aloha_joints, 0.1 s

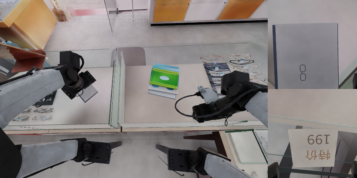R joints -15 76 43 -56 0 -30, 189 -281 41, 1 -1 -100, 25 -97 1, 79. L joints 9 87 47 -32 -14 -37, 299 319 43, 27 30 -92, 75 -66 1, 98. Camera 67 3 541, 42 7 -90, 8 -100 -4
[0.161, 1.515, 0.826, -0.552, -0.251, -0.648, 0.99, -0.262, 1.331, 0.742, -0.975, 0.004, -0.519, 0.80]

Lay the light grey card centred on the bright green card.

[0.157, 1.536, 0.836, -0.563, -0.266, -0.665, 1.00, -0.263, 1.346, 0.741, -0.976, 0.002, -0.518, 0.81]
